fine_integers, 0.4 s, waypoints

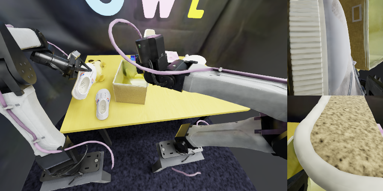R 317 -104 316, 96 -14 -26, -11 -99 13, 55. L 391 205 197, 18 -76 -62, -20 -65 74, 64. Camera -98 7 549, 64 -17 -75, -17 -98 8
31742,-10362,31623,23680,-95,17973,5502,39068,20545,19715,22559,-1325,3180,6428

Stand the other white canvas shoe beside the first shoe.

32366,-7798,32020,22127,1924,17514,5514,36396,24112,15196,21558,-1042,2551,2324
